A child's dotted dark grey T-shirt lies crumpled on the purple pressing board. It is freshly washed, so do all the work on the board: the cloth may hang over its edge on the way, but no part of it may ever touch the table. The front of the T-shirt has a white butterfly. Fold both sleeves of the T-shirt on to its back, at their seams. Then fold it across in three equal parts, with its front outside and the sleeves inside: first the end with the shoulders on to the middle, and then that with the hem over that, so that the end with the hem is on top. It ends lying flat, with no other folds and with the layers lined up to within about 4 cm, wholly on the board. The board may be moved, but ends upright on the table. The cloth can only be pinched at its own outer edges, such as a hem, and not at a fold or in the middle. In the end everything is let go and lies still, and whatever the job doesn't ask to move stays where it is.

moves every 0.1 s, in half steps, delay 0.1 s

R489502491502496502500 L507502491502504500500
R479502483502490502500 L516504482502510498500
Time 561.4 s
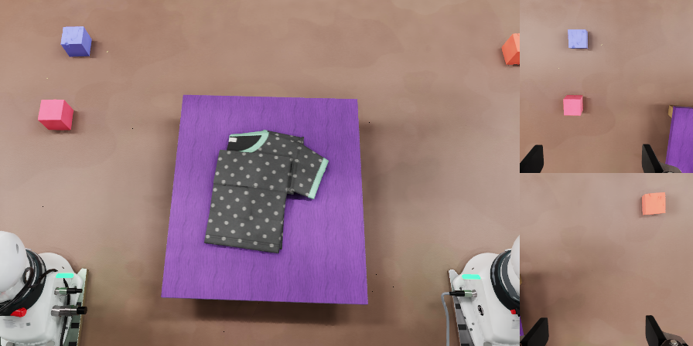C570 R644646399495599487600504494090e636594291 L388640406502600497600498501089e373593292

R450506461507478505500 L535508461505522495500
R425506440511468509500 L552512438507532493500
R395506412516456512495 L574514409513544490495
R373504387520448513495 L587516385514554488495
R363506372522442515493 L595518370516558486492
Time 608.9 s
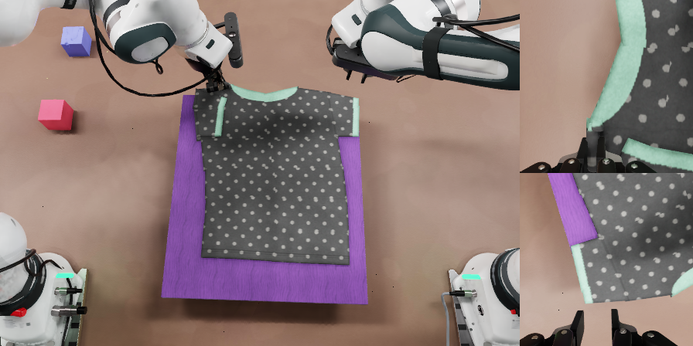C570 R552701374497600498404498528029e622594284 L476731389523597502510500401012e368617333

R511498509503492494500
R510498511503494494500
R510496511503494494500
R505496509
R501496506
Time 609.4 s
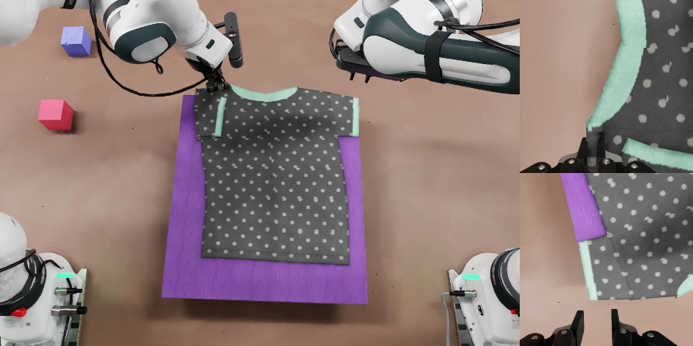C570 R554701375500600500403500524029e622594283 L476731389523597502510500401012e368617333

R499496504
R497496505
R495496505
R495496505
R496498503
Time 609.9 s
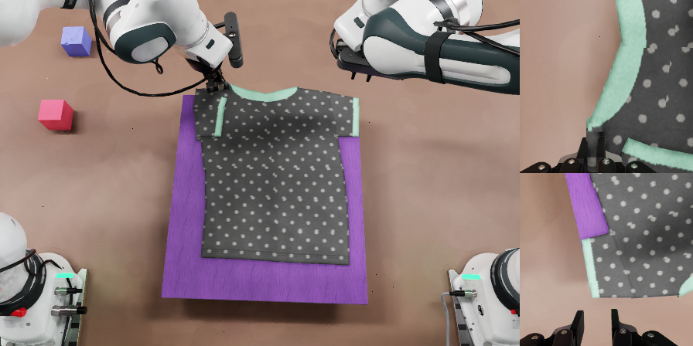C570 R554700375501600500403501523029e622594283 L476731389523597502510500401012e368617333

R496502503
R498504502
R498504500
R498504500
R498504500
R498504500
R498504500
R498504500
R498504500
R498502502
R498502502
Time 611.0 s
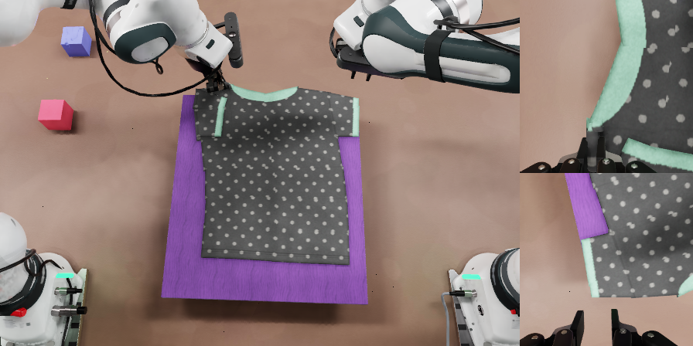C570 R554700375501600500403501523029e622594284 L476731389523597502510500401012e368617333

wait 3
R502520500500498502500
R506542497500494502500
R513572494500490502500
R519594493502488502500
R523592491502488500500
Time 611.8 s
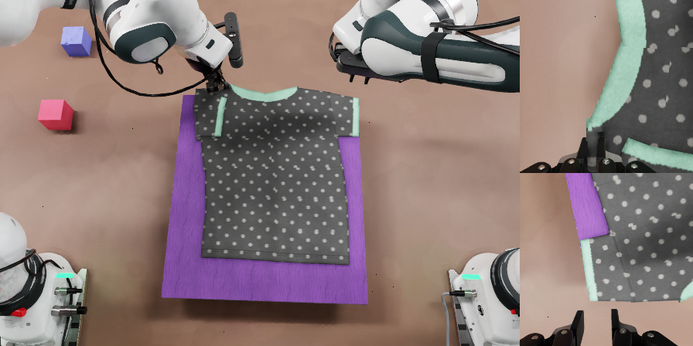C570 R554705375500600499402500520029e621594286 L476731389523597502510500401012e368617333

R525594490502488500500
R523586491502488500500
R523576491504490501500
R521568493504492501500
R519556493504494501500
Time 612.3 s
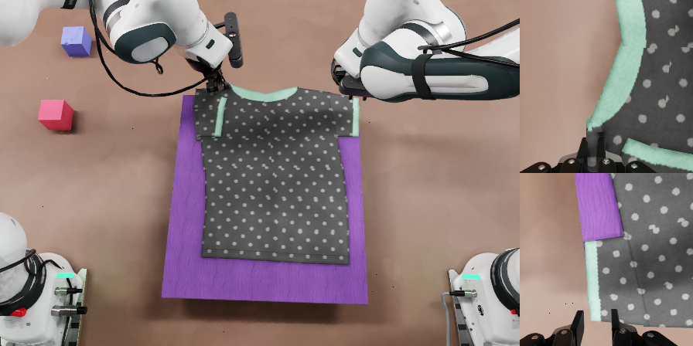C570 R557721374500600498401500513029e620596292 L476731389523597502510500401012e368617333

R518540496
R516532498
R514528498
R514528498
R512524498
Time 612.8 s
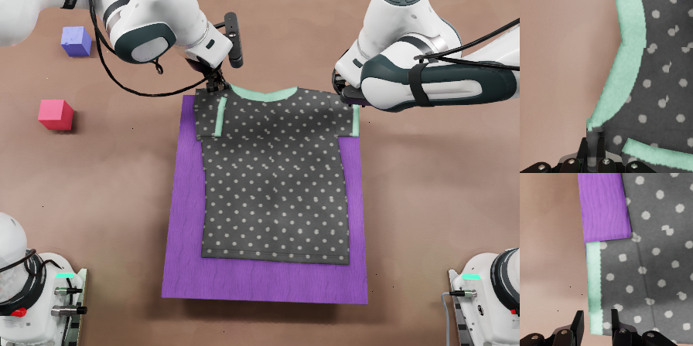C570 R557728373500600498401500510029e620597295 L476731389523597502510500401012e368617333

R512524496
R512524496
R512526496
R512524496
R512518496
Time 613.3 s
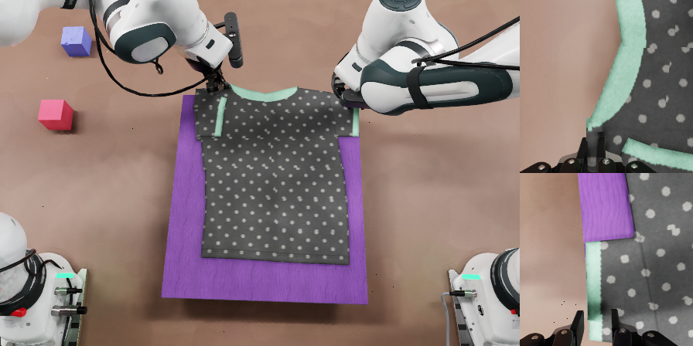C570 R558731373500600498400500509029e620598297 L476731389523597502510500401012e368617333

R512514496
R512508496
R512506496
R512506496
R511506494
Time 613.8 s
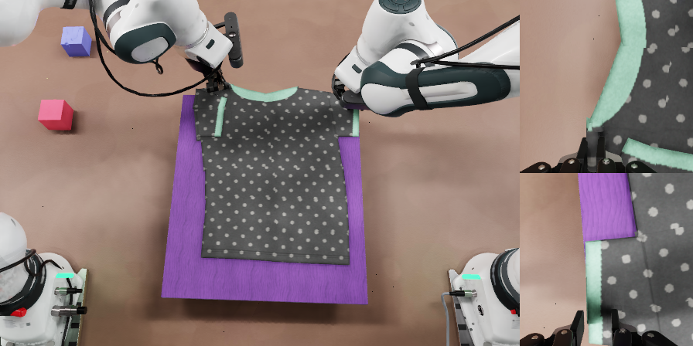C570 R558732374499600498400500509029e620598298 L476731389523597502510500401012e368617333

R507502495504502497471
R503498495502502498471
R503494494502500498473
R503498492500500498489
R503496494500500498488
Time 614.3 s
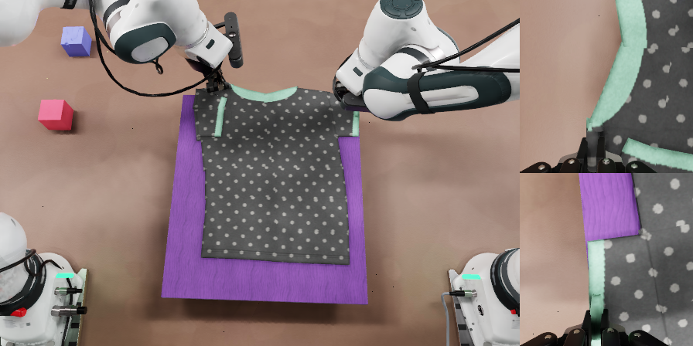C570 R559733374500600500401500510012e620598298 L476731389523597502510500401012e368617333

R503496494500500498488
R503496495
R503496495
R504496497
R504496499
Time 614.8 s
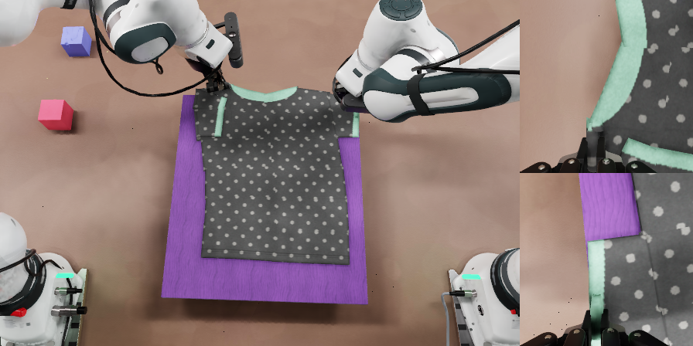C570 R559733373500600500401500510012e620598298 L476731389523597502510500401012e368617333

R502496500
R502496502
R500496502
R499498504
R499498504
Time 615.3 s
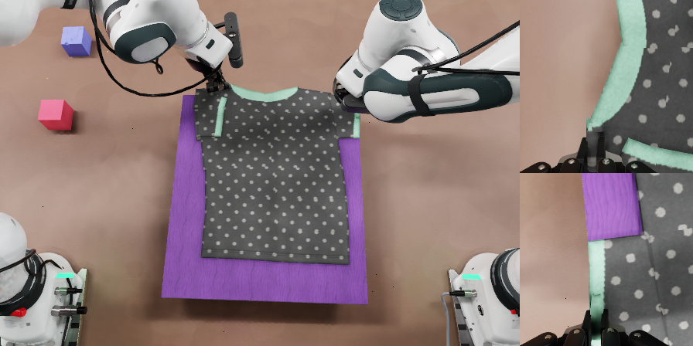C570 R559733373501600500401501510012e620598297 L476731389523597502510500401012e368617333

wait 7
R496484503503500490490
R494470503505500477490
R486456500508498469490
R475448497509498464490
R467448495509496462490
R463454495509496462490
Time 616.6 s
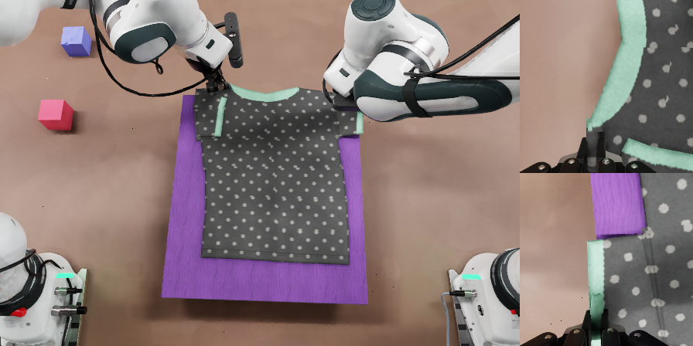C570 R560726373518598505402518510012e618598296 L476731389523597502510500400012e368617333

R455464494507494465490
R447476495505494467490
R437490497502492484490
R429500498500488500490
R427506498499486510490
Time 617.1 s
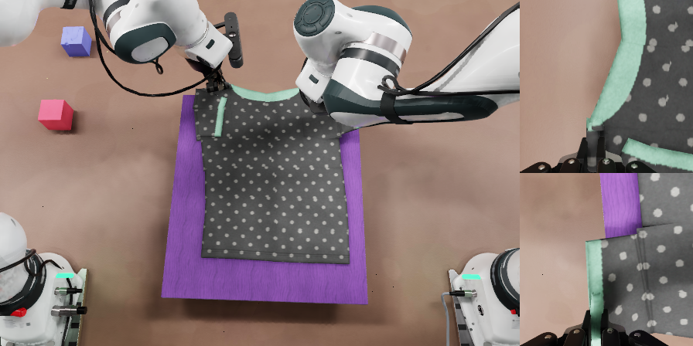C570 R554715372538591514408537510012e613598296 L476731389523597502510500400012e368617333

R431504498498482514490
R424508494497480519490
R422510491497476521490
R422516489493474521490
R421522487491474521490
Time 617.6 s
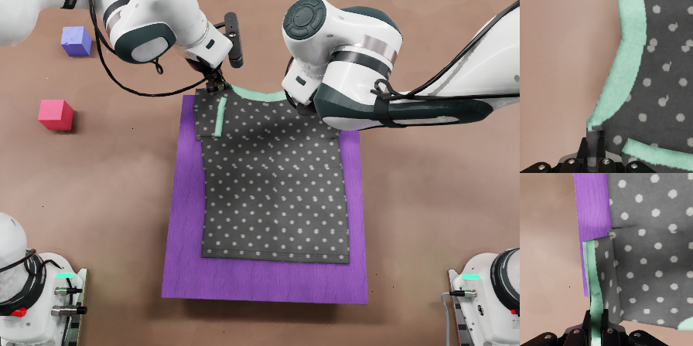C570 R544713372530593519405530504012e612599296 L476731389523597502510500400012e368617333

R425532484487474520490
R425542480483476523490
R428554480481478521490
R432560479479480521490
R449554481480484517490
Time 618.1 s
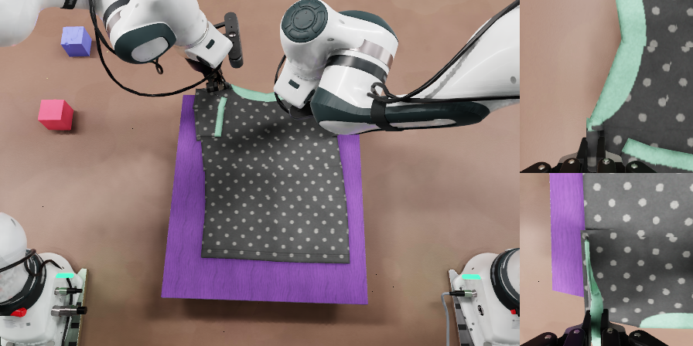C570 R534714372520596521403522491012e612599297 L476731389523597502510500400012e368617333

R459544484484488514490
R468534486486492512517
R472526486487494510517
R474524486487494510517
R474524486487494510507
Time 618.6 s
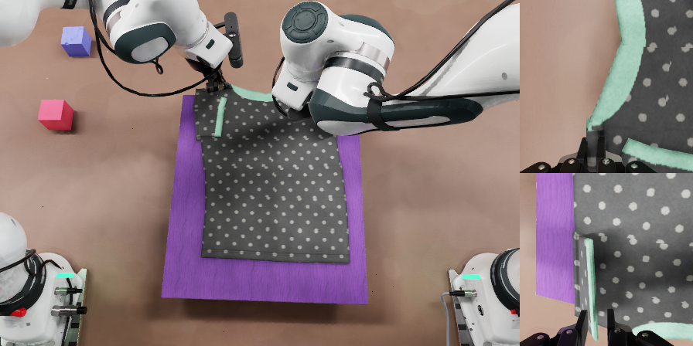C570 R531717371516597518403519487025e611600299 L476731389523597502510500400012e368617333

R479522491491496507500
R487518496493498505500
R492510497
R494502499
R496496501
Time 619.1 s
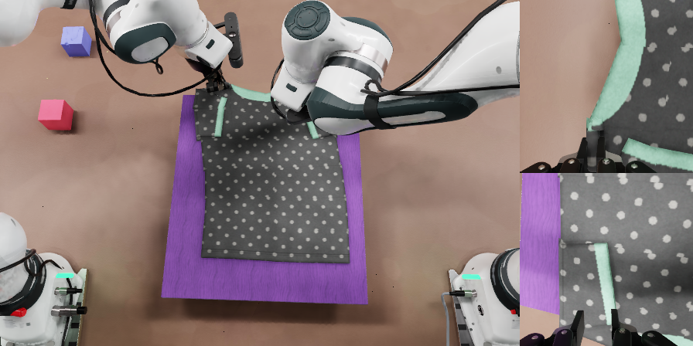C570 R529721370512598514402514485029e611601301 L476731389523597502510500400012e368617333

R498494500
R500494500
R504476501
R506456503
R515450508500510500500
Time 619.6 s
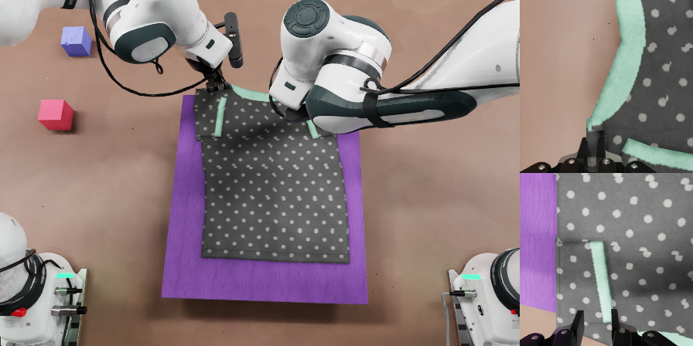C570 R527720370511599513402513484029e611601301 L476731389523597502510500400012e368617333

R526450513500518500500
R532458514499544504500
R536466511497568508500
R536474509497586510500
R536478511495592511500
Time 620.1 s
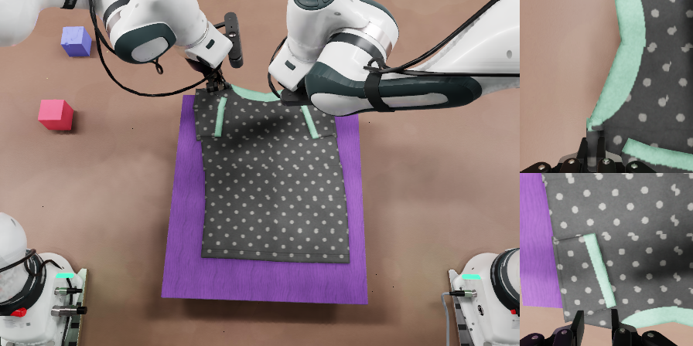C570 R528714373507599508400507505029e612601301 L476731389523597502510500400012e368617333

R536480511496596513500
R536478513496596513500
R538478515496598513500
R537478517496598515500
R537480517496598515500
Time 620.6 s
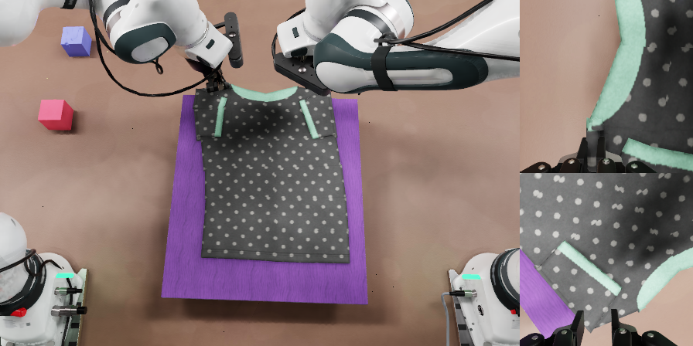C570 R531713376499600499420500560029e614600301 L476731389523597502510500400012e368617333

R539482517498598514500
R540486515498598514500
R544488512498598514500
R546488510498598514500
R548486509498598514500
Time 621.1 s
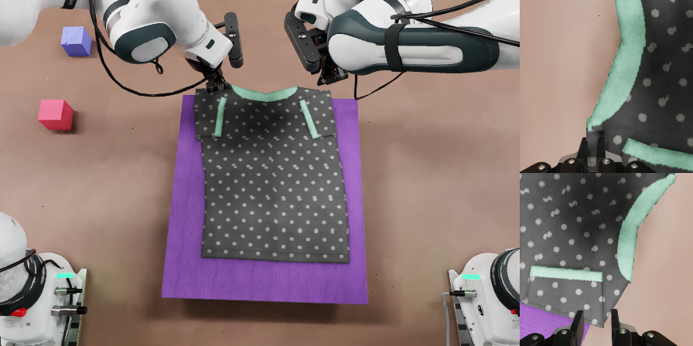C570 R533711381487599498468498595029e616599300 L476731389523597502510500400012e368617333

R548486507498596512500
R545486506496594513500
R540488498499566508500
R533490491501540504500
R529490488502522500500
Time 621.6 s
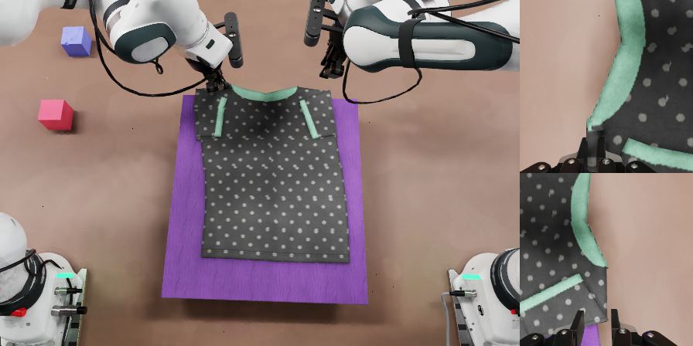C570 R537710385478597503519501598029e618598297 L476731389523597502510500400012e368617333

R524492486504514497500
R523492489504510497500
R523492489504508497500
R520492487504506497500
R517494490
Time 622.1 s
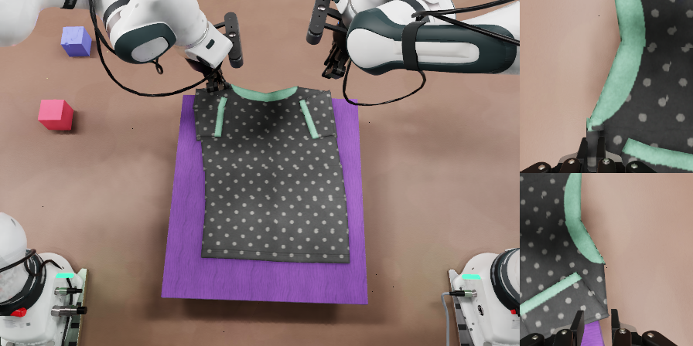C570 R538710385478597504525501597029e619597295 L476731389523597502510500400012e368617333

R507496493
R501500496
R496502499
R494504503
R495504505
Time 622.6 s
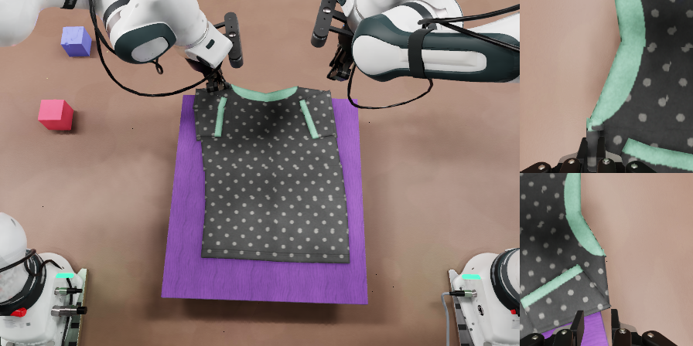C570 R540709383479597506527500596029e620596292 L476731389523597502510500400012e368617333

R495504505
R495504505
R495504505
R495504505
R495504505
R495504505
R495504505
R495502505
R495502505
R495500505
R496498503
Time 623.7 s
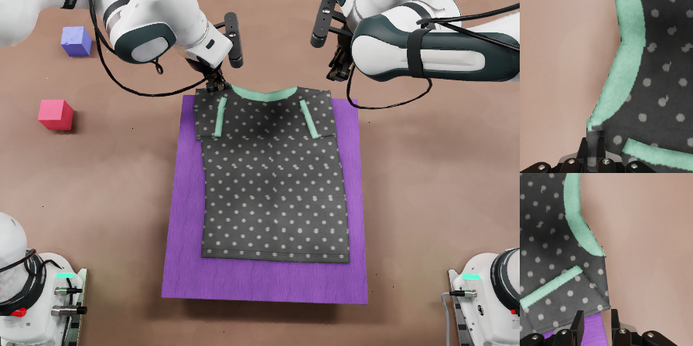C570 R540709383478597506527500596029e620596292 L476731389523597502510500400012e368617333

hold
hold
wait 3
R490514503
R479530507500496500500
R462552513500492500500
